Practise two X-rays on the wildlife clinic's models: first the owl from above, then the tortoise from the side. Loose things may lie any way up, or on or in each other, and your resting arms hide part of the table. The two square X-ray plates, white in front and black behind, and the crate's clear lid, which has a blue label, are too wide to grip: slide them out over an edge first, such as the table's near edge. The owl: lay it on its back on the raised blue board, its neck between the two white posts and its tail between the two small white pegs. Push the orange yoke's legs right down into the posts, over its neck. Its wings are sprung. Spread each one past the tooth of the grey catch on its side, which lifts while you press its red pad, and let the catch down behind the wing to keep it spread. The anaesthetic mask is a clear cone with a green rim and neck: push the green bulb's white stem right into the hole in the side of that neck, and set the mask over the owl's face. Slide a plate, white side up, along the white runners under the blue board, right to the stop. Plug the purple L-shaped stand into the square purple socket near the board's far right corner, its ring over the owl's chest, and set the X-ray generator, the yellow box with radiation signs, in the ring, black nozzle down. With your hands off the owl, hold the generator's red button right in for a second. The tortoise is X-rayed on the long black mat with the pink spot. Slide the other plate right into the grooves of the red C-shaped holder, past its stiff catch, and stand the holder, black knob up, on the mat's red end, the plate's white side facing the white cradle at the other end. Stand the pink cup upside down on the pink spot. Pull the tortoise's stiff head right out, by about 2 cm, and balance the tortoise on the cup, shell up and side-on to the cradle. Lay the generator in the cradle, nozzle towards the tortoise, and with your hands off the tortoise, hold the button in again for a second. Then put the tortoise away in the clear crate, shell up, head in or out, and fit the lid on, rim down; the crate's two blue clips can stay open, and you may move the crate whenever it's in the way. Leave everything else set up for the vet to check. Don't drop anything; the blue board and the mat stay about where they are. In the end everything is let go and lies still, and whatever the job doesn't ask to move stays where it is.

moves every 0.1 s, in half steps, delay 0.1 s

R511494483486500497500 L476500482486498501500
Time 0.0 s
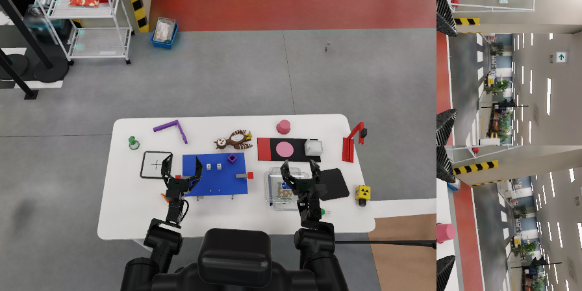C563 R584769383494502600599515506095e577763232 L471755382512483598599502489095e440764234

R523488464474498496500 L451500464472496501500
R523474470483498493500e570478474 L455490468480498502500e443474467
R525478470481500494500e584474478 L455490466478498502500e439472473
R522488460471496493500 L448498461470498503500
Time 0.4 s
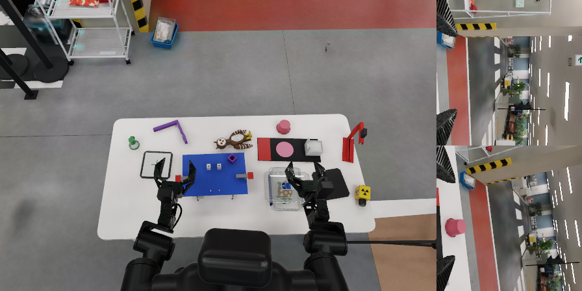C563 R588768378494517598599515504095e584760228 L464756377510499599599500490095e434761228

R519478470481498492500 L457486468480496502500
R526476472481500492500 L453488470480496502500
R525484462471498495500e560484519 L446498461470496501500
R528470475483500493500e558484517 L451486470480496504500
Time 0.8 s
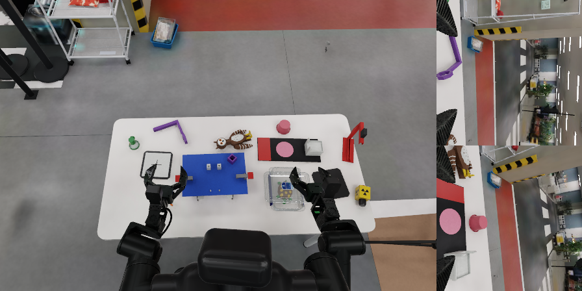C563 R590768371493533594599513503095e593758228 L457757371509515598600498491095e429758225

R530472475483498489500 L449484472482496506500
R527484463473498492500 L442496463472496503500e482502526
R530470477483500493500 L449482474482496504500e482502528
R532468481485500493500 L442478477482494506500
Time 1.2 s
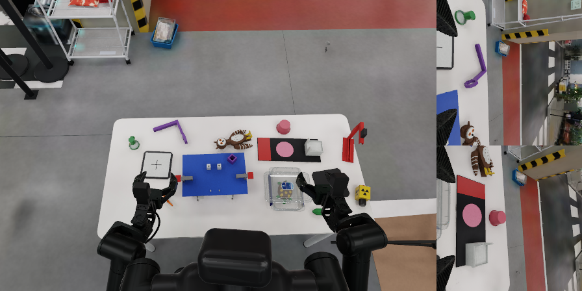C563 R595764363493551585600509503095e603756236 L447757362507536593600497493095e426757227

R531476467475500494500e558482581 L441492465472494503500
R530470481484502495500e571466550 L442474481484494503500e489512573
R537480470475500492500e610426522 L440470485486494503500e448488571
R543482462469500491500 L433492468472494503500
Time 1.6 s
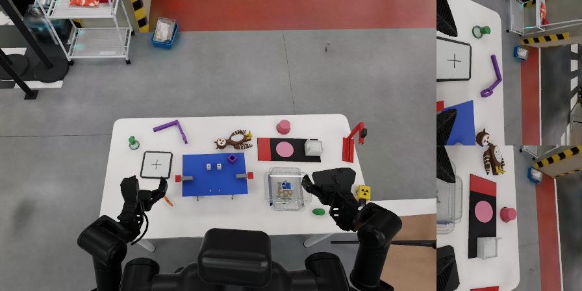C563 R598760358493563578600507503095e611752247 L439756356506551586600497495095e423759239

R535490471475500492500 L438490476478494504500e393434516
R531496469475500492500e591386482 L431492468472494503500e364392484
R526492459471498495500e585372486 L430502458466494503500
R531494467477498490500 L445506469474496504500
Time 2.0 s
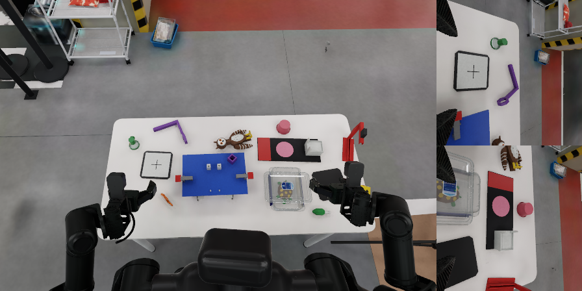C563 R603757352494574567600506502095e629736246 L430754351504563578600497498095e405748242

R530492471477500492500 L451504472476496504500
R523490468475500494500 L455502468476496502500e445412489
R528488473479500492500 L449500472476496504500e453414490
R517494484488500495500 L470502481486498503500
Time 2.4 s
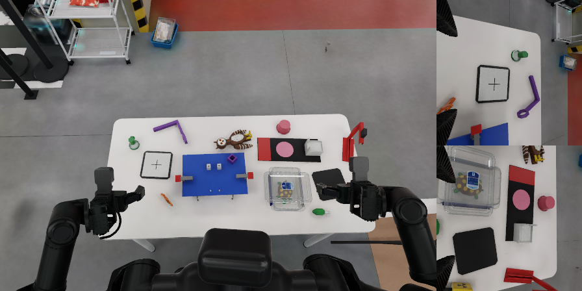C563 R608755345497585553600502503095e640717247 L421755344501576565600498500095e391730240

R508500495 L475500486490498501500
L478502482488498499500
Re503486494 L473500486488498501500e482456500
Re503486494 L481500488490498503500e486460497
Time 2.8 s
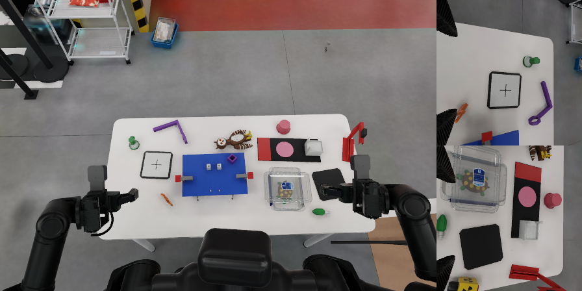C563 R610755343498587548600500503095e641713248 L415755340500582557600498502095e387722240

L483500488490498503500
L485502489492498501500
L483500491494498501500
L487500491492500501500
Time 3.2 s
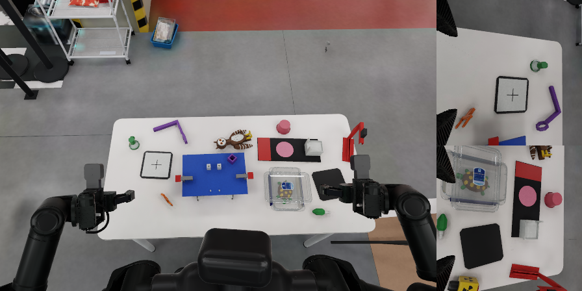C563 R610755343499588548600500503095e642711248 L412755338499586551600499503095e385715240

L489498493494500501500
L492500497
L496500498e498488496
Le498488496
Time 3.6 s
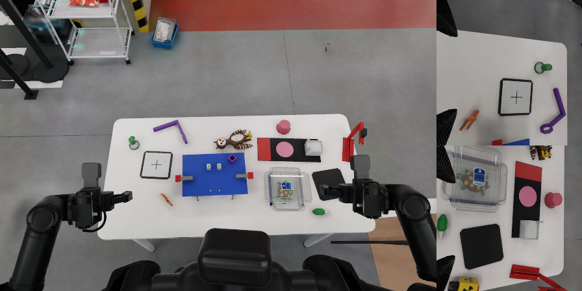C563 R610755343499588548600500503095e642711248 L410755337499587549600499503095e384713241

hold
hold
hold
hold
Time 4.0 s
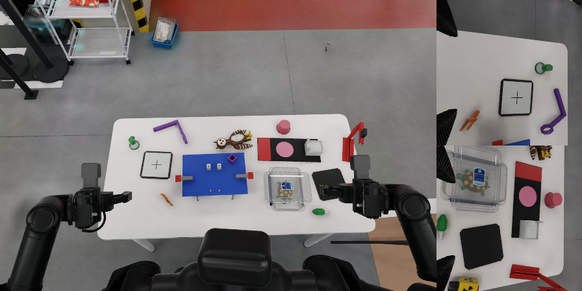C563 R610755343499588548600500503095e642711248 L410755336499587548600499503095e384712240

L524508516500500500477
L547518532502500500477
L563524534502504500480
L563524534500504500490
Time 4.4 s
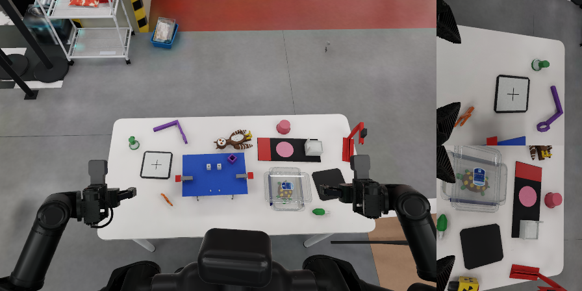C563 R610755343499588548600500503095e642711248 L414756340498587550600500504081e383711242

L561524535
L561526535500502502500
L561526535
L561528533500502500500
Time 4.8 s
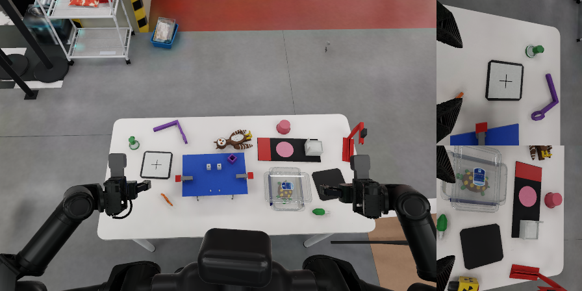C563 R610755343499588548600500503095e642711248 L428761349499586551600499503071e381701253

L559530531
L559530529500504502500
L559530529
L559532529
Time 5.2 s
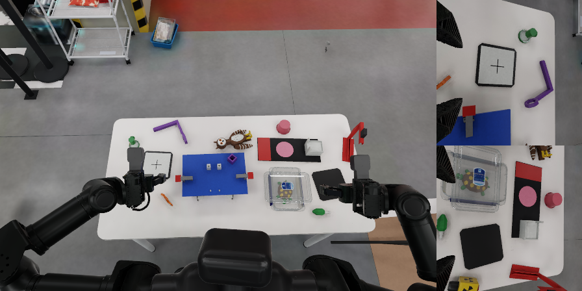C563 R610755343499588548600500503095e642711248 L440764358499585553600499503071e382687267

L559532531
L557530535500502500500
L557528535
L559528535500502500500
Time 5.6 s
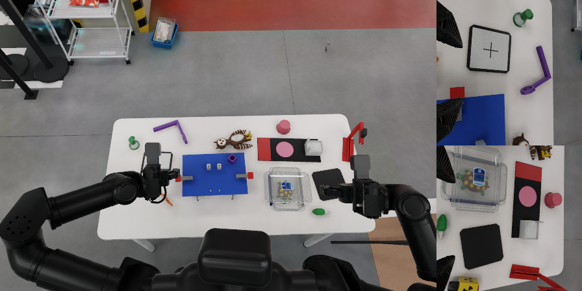C563 R610755343499588548600500503095e642711248 L452769365500585553600499502071e390677285

L562526537
L560526537502500502500
L560526537
L561528535500502500500
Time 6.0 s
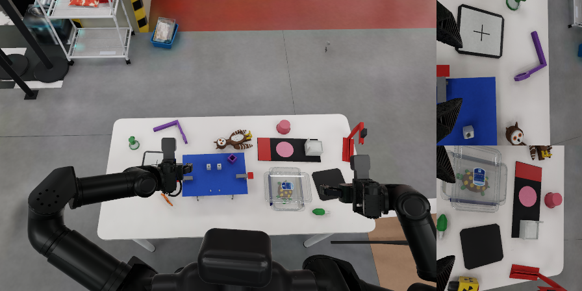C563 R610755343499588548600500503095e642711248 L462773372499584555600500502071e398675298

L560526539
L560524539502502500500
L562524539
L562526537502500498500
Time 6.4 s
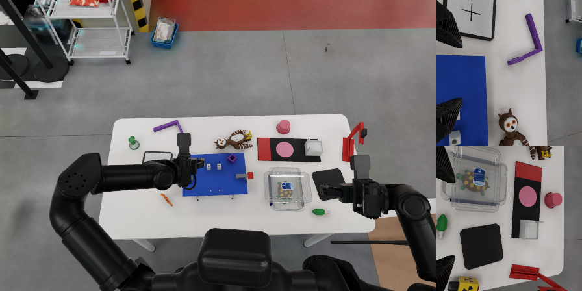C563 R610755343499588548600500503095e642711248 L474778380499583555600500501071e410677309

L562524539
L560526539502500500500e564516540
L562524539e568516536
L560524539502502500500
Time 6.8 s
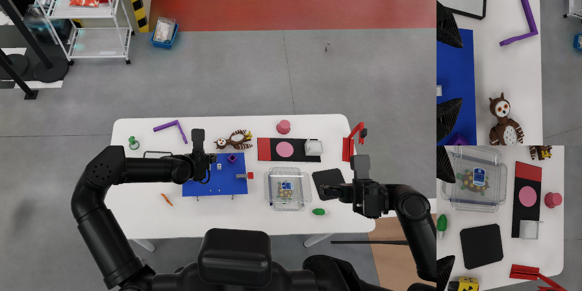C563 R610755343499588548600500503095e642711248 L486782387500582557600500501071e421681318

L560524539
L560524539
L560528539502502500500
L556532541
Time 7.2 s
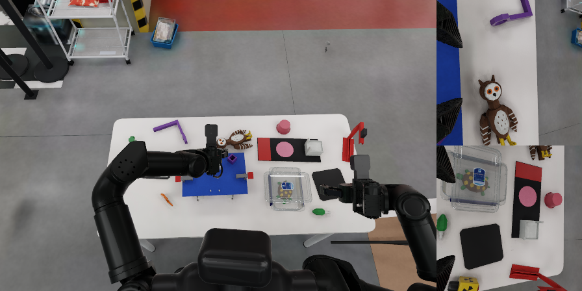C563 R610755343499588548600500503095e642711248 L499787397500582558600500500071e436686324

L547534536
L530520523e529540505
L514524519e512542501
L504532520
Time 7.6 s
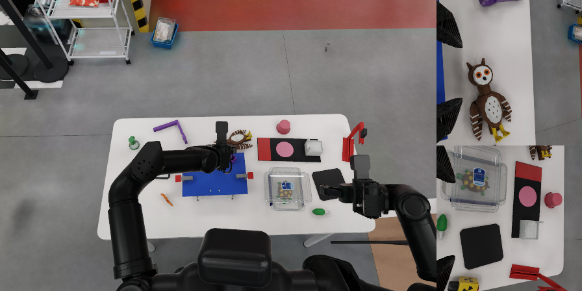C563 R610755343499588548600500503095e642711248 L507791403501581559600501498071e445691326

L502532518
L503524516
L501522512
L499520508e502532498
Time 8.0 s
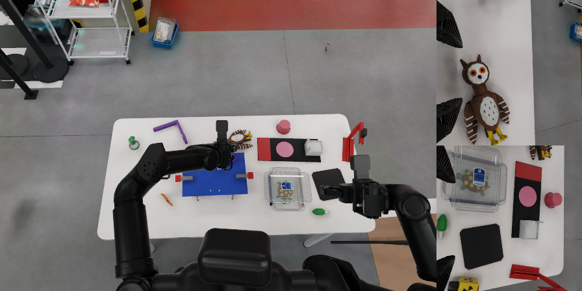C563 R610755343499588548600500503095e642711248 L508796407501581559600499499071e448697326

L499518506e498532496
L500518504
L501514508
L503514508
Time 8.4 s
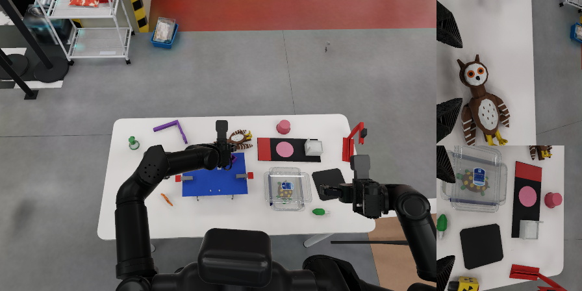C563 R610755343499588548600500503095e642711248 L507799409501581558600500499071e448701326

L502510504
L500506498e498514498
L500504498e494512499
L500506498
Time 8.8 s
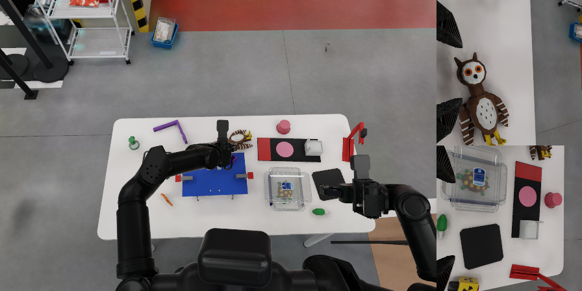C563 R610755343499588548600500503095e642711248 L508800410501581559600500499071e449703326

hold
hold
hold
hold
hold
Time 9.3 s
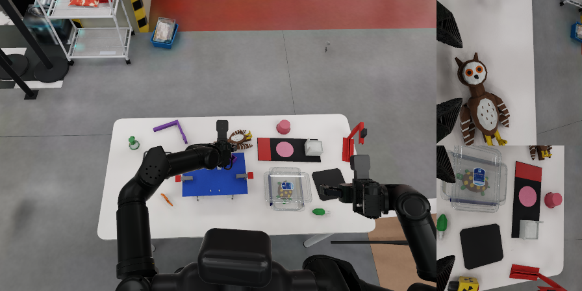C563 R610755343499588548600500503095e642711248 L508801409501581558600500499071e449704326

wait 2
L499514510496514502500
L500528520490528503500
L490520521494518505500
L488512523498510504500
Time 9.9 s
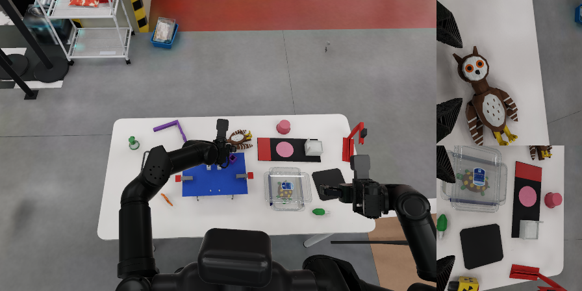C563 R610755343499588548600500503095e642711248 L508805411507584554599500487071e452704326

L499518516496514502500
L495520516496512502500e524524496
L495518512496508502500e518526494
L503516506
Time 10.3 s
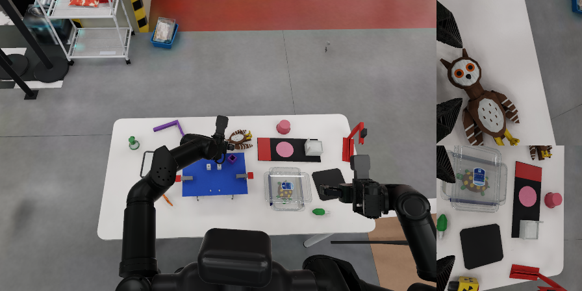C563 R610755343499588548600500503095e642711248 L507808414510585552598502478071e456706326

L507512505
L503512508
L501514508
L501512506
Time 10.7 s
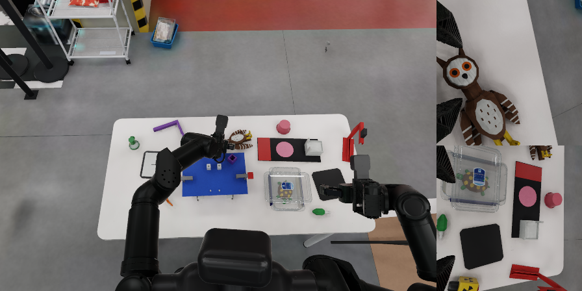C563 R610755343499588548600500503095e642711248 L508810416511586551598501478071e460710325

L500508502500500502460
L498504500500500502460
L500502498500500500460e494508499
L502502496500500500460
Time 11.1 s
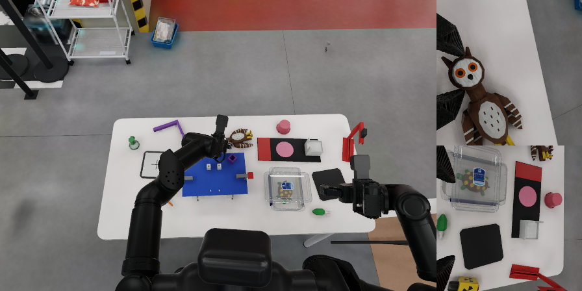C563 R610755343499588548600500503095e642711248 L508811417510585551597502478048e462711325

L502504496498498498460
L502502498500500500460
hold
hold
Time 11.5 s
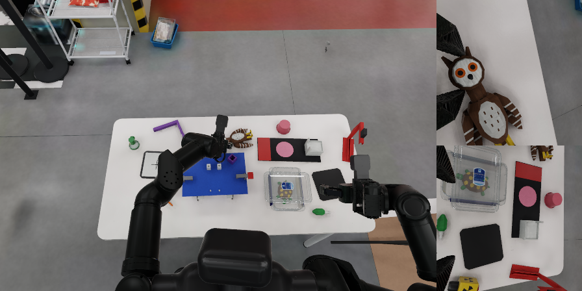C563 R610755343499588548600500503095e642711248 L508811417510585551598501479048e461712324

hold
hold
hold
hold
